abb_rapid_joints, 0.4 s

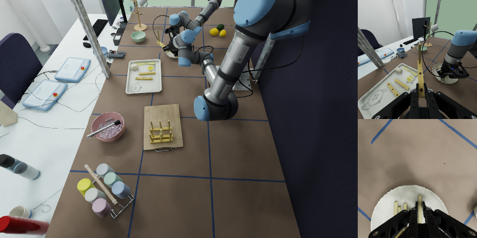R joints 37 -68 93 -76 116 -67, 448 -264 20, -2 3 -100, 77 64 0, 16. L joints -29 -127 -98 -134 -90 -26, 494 -24 245, 47 -60 -64, -79 -62 0, 18. Camera 357 1109 1015, 3 -57 -82, -100 -4 -1
T_ROB_R: MoveAbsJ [36.9,-68.2,93.5,-75.7,116.3,-67.0], vmax, fine, tool0;
T_ROB_R: g_MoveTo 16.3;
T_ROB_L: MoveAbsJ [-29.2,-126.5,-98.4,-134.4,-89.5,-25.7], vmax, fine, tool0;
T_ROB_L: g_MoveTo 17.9;

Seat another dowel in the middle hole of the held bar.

T_ROB_R: MoveAbsJ [36.9,-68.3,93.3,-75.4,116.4,-66.9], vmax, fine, tool0;
T_ROB_R: g_MoveTo 0.0;
T_ROB_L: g_MoveTo 0.2;
